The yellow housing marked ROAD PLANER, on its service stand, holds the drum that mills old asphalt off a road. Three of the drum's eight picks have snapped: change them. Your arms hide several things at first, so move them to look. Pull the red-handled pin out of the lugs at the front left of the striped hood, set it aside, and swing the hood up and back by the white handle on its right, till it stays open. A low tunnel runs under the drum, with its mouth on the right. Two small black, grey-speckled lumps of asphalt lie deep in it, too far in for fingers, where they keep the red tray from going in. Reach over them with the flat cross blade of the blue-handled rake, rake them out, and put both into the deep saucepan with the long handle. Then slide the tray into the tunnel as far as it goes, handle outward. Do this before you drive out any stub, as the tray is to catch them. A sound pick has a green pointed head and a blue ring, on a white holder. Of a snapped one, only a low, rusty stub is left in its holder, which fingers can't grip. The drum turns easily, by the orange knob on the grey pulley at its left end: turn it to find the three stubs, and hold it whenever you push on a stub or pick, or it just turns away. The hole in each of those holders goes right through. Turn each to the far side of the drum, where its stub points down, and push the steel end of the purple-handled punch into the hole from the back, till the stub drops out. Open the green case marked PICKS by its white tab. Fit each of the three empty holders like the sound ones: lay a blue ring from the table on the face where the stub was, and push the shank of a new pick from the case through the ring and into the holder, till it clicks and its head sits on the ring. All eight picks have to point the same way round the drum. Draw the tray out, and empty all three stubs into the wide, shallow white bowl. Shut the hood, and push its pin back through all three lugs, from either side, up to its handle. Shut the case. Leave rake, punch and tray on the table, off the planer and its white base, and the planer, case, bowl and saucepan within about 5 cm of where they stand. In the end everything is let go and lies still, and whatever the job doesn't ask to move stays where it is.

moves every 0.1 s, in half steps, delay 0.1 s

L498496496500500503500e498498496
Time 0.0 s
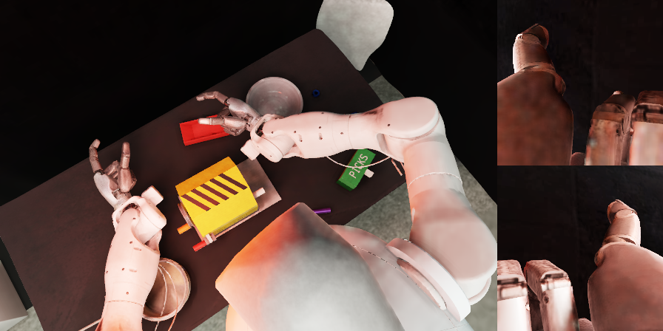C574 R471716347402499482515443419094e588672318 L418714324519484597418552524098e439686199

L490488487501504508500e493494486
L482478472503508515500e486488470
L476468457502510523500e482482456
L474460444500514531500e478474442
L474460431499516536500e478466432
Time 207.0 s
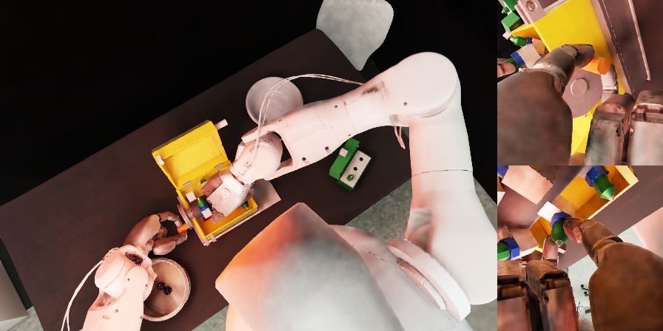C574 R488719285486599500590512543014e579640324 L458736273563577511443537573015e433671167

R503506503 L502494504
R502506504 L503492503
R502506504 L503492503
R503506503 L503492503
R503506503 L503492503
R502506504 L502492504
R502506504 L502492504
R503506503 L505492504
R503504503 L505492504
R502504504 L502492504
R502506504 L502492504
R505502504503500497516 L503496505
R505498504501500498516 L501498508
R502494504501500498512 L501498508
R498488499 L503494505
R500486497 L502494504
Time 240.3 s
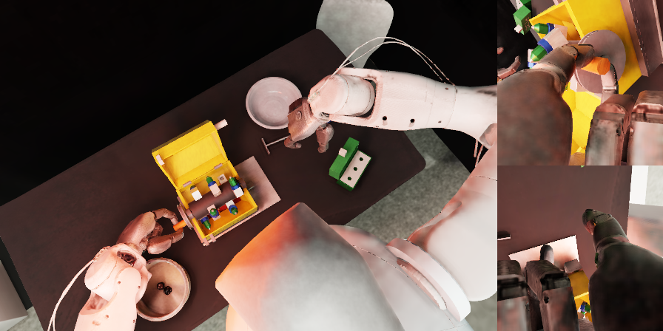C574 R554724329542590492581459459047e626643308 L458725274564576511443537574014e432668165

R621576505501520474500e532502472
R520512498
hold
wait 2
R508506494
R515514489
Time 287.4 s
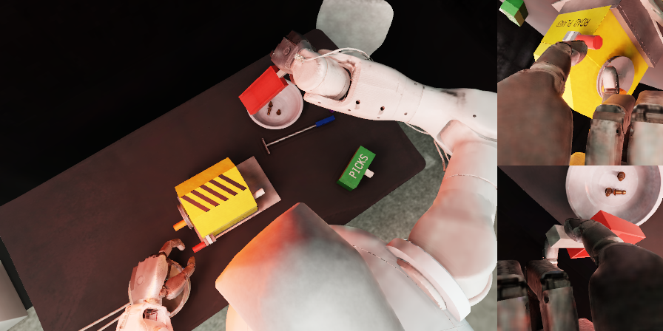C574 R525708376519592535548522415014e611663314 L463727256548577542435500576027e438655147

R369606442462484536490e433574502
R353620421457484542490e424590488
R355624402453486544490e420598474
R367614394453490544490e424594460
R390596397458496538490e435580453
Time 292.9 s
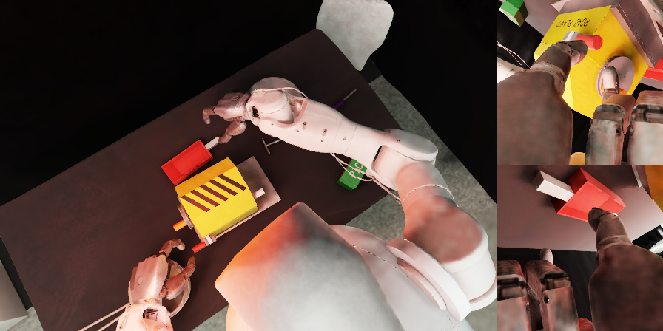C574 R480735344465591479553501415057e590690306 L463727256548577542435500576027e438655147

done
